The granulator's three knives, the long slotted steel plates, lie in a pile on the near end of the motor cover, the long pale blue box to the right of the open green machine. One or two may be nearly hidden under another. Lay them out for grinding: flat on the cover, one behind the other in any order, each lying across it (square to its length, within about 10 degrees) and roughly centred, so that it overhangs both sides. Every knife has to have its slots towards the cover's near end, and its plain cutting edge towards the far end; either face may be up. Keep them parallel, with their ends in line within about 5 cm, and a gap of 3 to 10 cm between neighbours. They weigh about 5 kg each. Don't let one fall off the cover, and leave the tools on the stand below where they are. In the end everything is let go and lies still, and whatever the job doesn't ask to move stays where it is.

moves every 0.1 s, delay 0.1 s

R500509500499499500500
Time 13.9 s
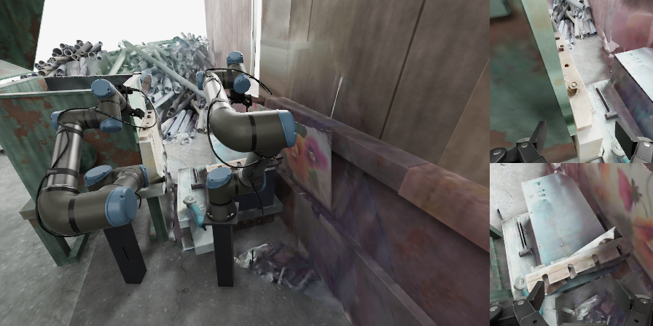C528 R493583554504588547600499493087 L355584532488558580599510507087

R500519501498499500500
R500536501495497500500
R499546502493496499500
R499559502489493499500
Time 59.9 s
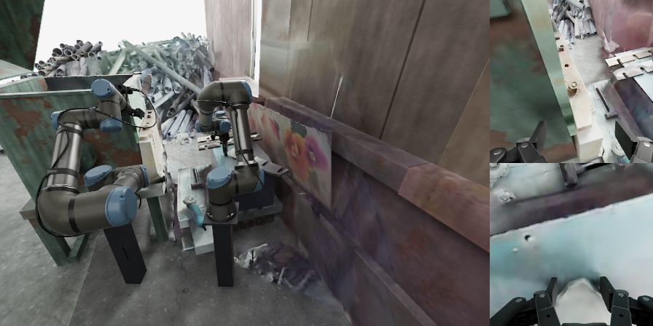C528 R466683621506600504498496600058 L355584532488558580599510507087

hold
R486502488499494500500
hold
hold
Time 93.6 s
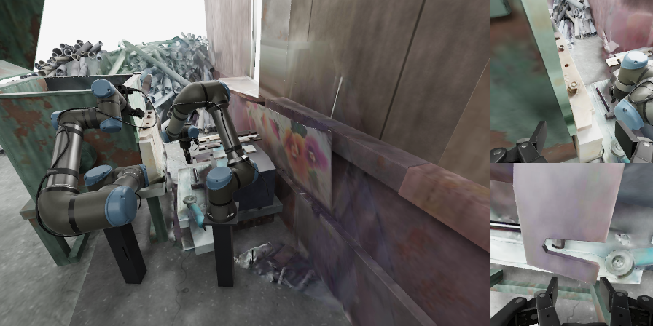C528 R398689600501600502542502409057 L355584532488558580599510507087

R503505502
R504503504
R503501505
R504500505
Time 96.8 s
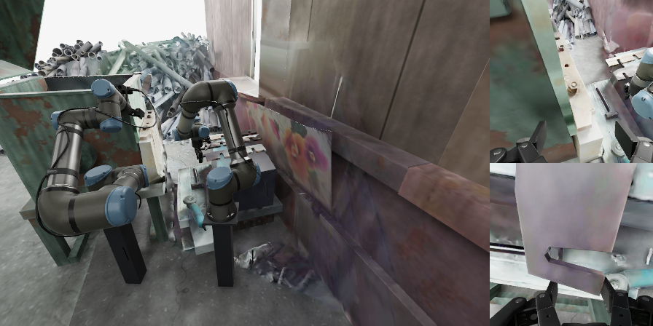C528 R419689605501600502542501409057 L355584532488558580599510507087

R513499502500501500500
R512499502
R512499502
R512499501
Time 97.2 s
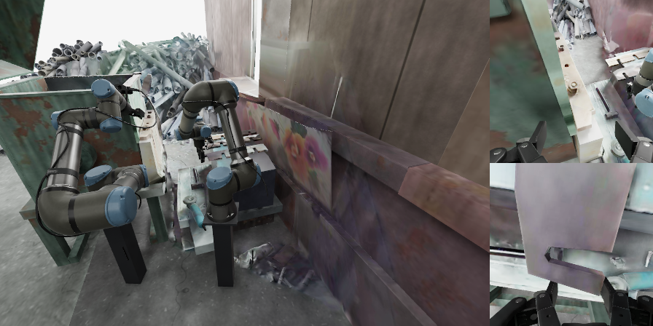C528 R422688606500600502541501409057 L355584532488558580599510507087

R512500502
R512500502
R500500500
hold
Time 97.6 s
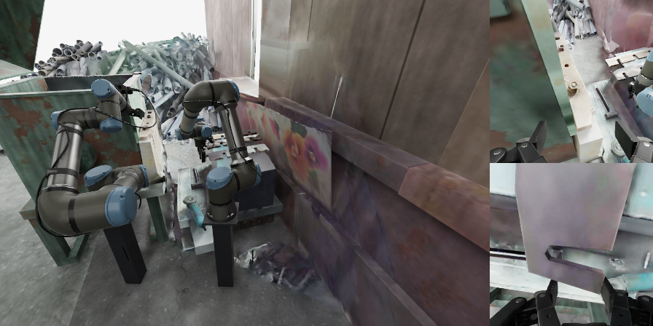C528 R424688606500600502541501409057 L355584532488558580599510507087

R490500497
R492500498
R494500499
hold
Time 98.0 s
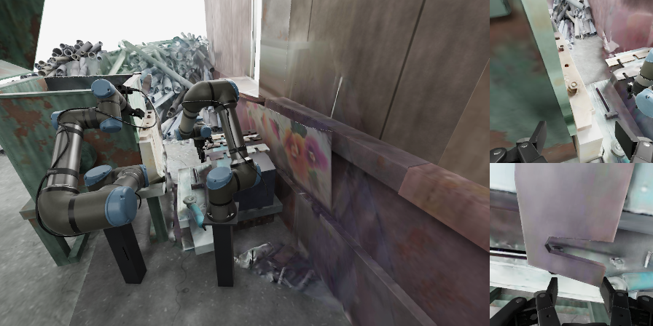C528 R422688605501600502541501409057 L355584532488558580599510507087

hold
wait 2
R496494498500500500531
R492487496500500500531
R502473498499493500529
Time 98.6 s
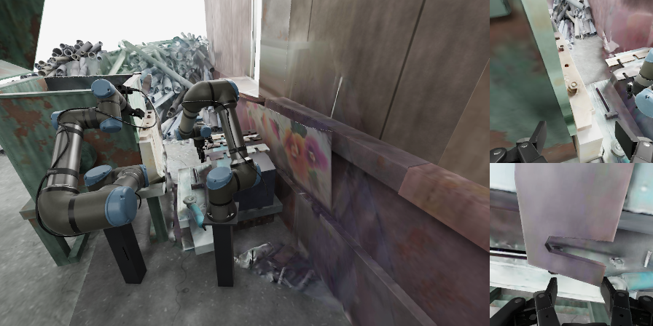C528 R421687605501600501541501409072 L355584532488558580599510507087

R516464501499487500516
R541462504499476500500
R555466505499470499500
R568474506499463499500
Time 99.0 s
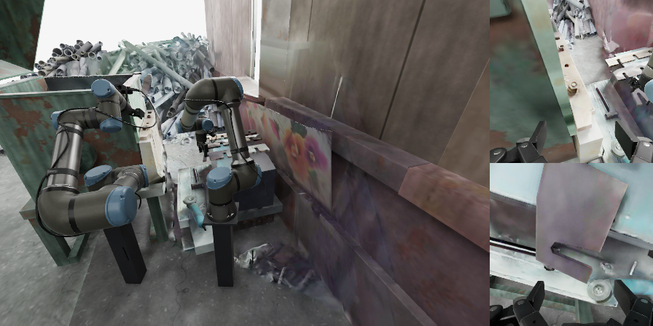C528 R432675605501600500563499422088 L355584532488558580599510507087

R571480505498460498500
R573485506498457498500
R573488505498456498500
R573490506499458498500
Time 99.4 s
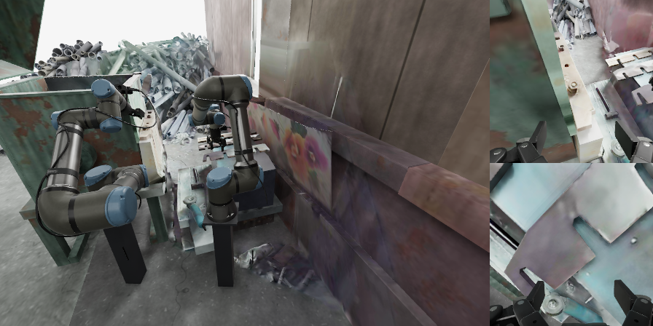C528 R458669607504600499594495465088 L355584532488558580599510507087

R574492506499459499500
R569495506499465499500
R563497505498470499500
R548501503499480499500
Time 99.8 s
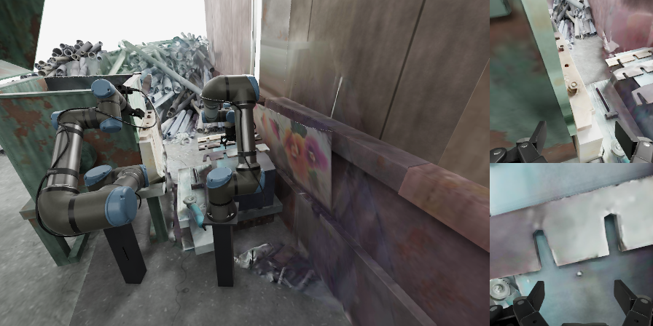C528 R484667609506600499599494511088 L355584532488558580599510507087

R537502502499486499500
R518502501500494500500
R507501501
hold
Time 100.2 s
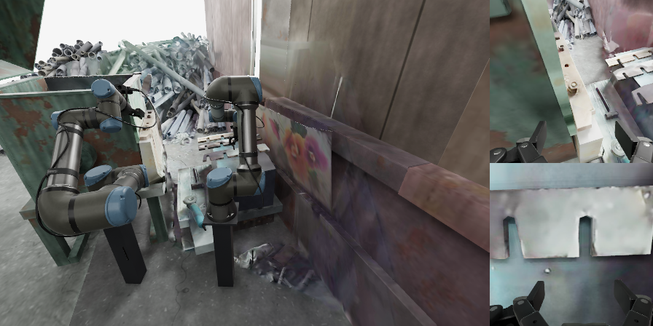C528 R493668610507600499597493523088 L355584532488558580599510507087

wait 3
R499510502
R498521503
R498531502
R499533500
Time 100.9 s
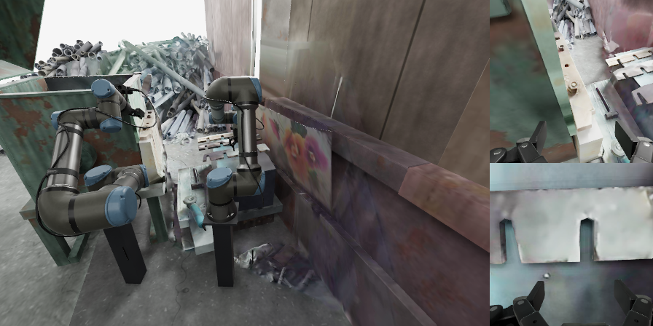C528 R493674611507600500597493522088 L355584532488558580599510507087

R500528500
R500522499
R500515499
R500513499
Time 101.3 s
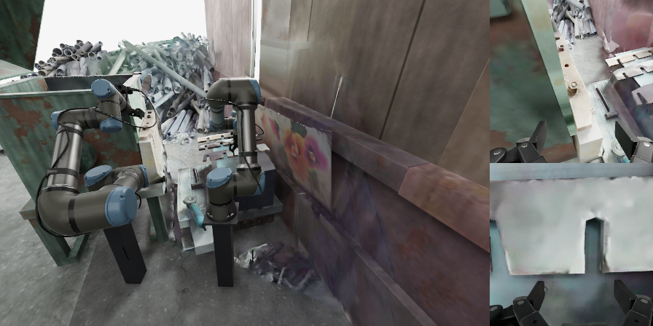C528 R492682611507600500597493522088 L355584532488558580599510507087

R500509500
R499507501
R499503502
R498502504
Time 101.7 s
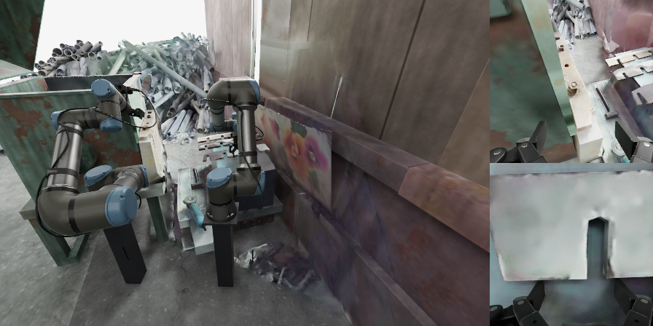C528 R492685611507600499597493522088 L355584532488558580599510507087

R498500506
R498500505
R497499507
R497499507
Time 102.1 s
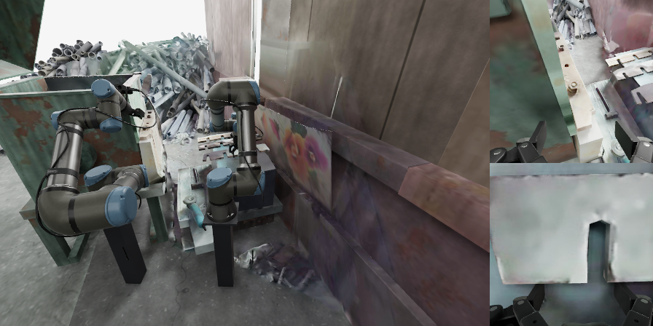C528 R492685613507600499597494523088 L355584532488558580599510507087

R496499509
R496499511501499500500
R495498513
R495498514500498500500
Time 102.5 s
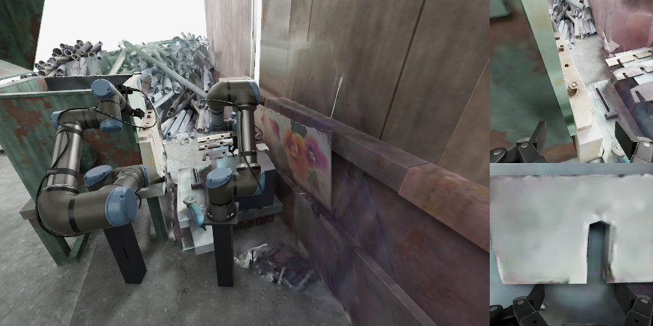C528 R491685616507600499597493523088 L355584532488558580599510507087

R495498513
R495499512
R496499507
R498499504
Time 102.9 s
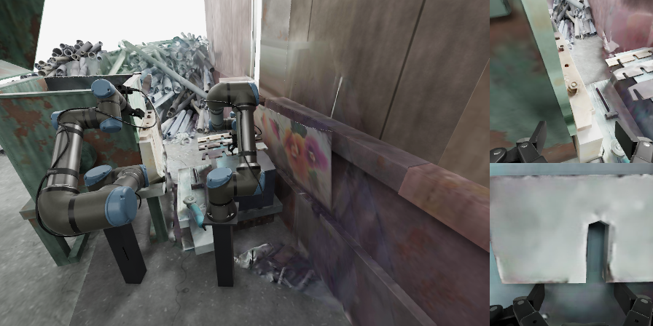C528 R489685620507600499597494524088 L355584532488558580599510507087

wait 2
R500494497
R501488494
R500473494503500500500
R499463496504500501500
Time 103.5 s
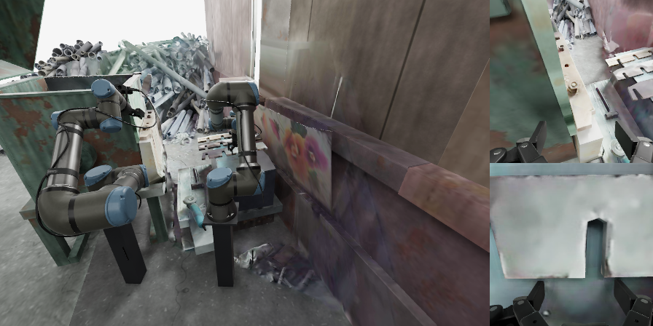C528 R489679618507600501597493524088 L355584532488558580599510507087

R493447501509501502500
R489439503511501503500
R484433506515502503500
R482433507516502504500
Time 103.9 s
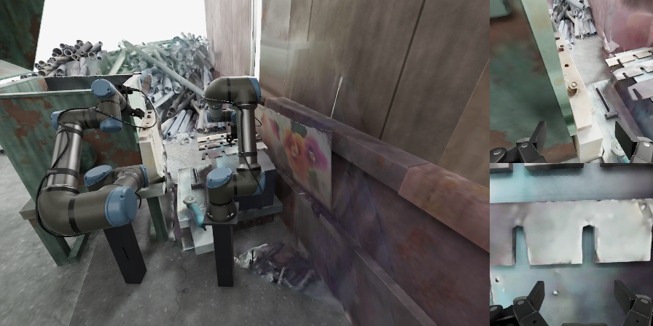C528 R486660620504599513597493522088 L355584532488558580599510507087

R479433508517502504500
R479433508516502504500
R480439506514501502500
R483445505512501502500
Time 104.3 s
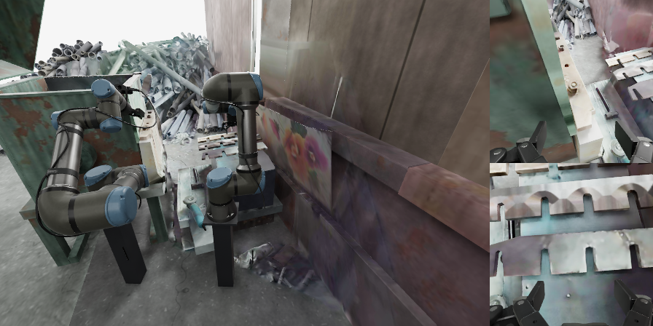C528 R478634623500594534598493518088 L355584532488558580599510507087

R487458503508501501500
R490468503505501501500
R495482502
R498492501
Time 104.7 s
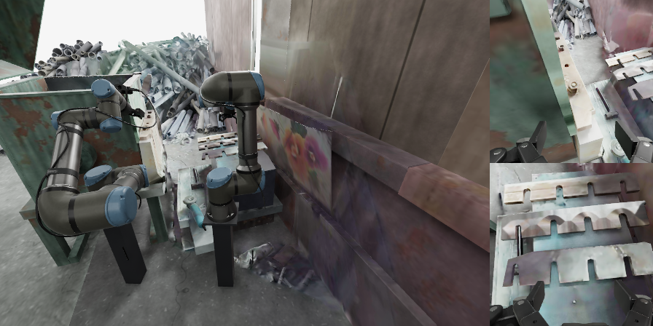C528 R474624624499592540598493517088 L355584532488558580599510507087

hold
hold
hold
hold
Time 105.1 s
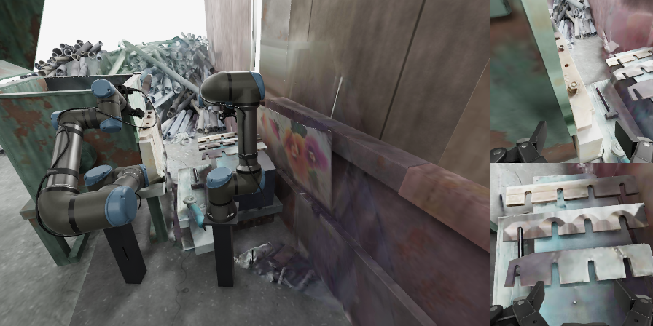C528 R474624624499592540598493517088 L355584532488558580599510507087

hold
hold
hold
hold
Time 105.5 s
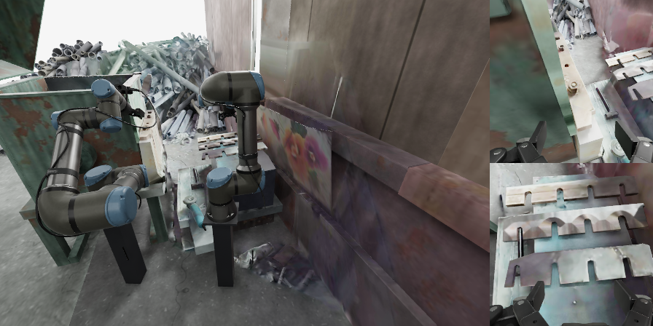C528 R475624624499592540598493517088 L355584532488558580599510507087

hold
hold
hold
hold
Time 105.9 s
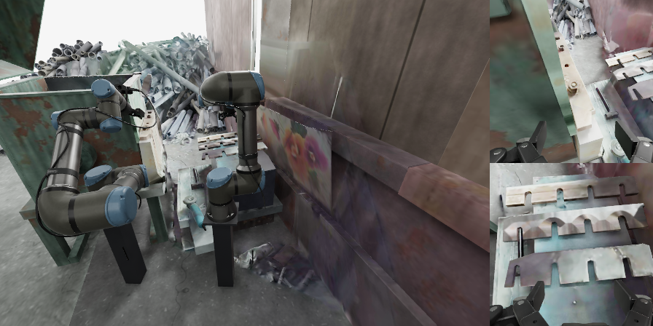C528 R475624624499592540598493517088 L355584532488558580599510507087

done
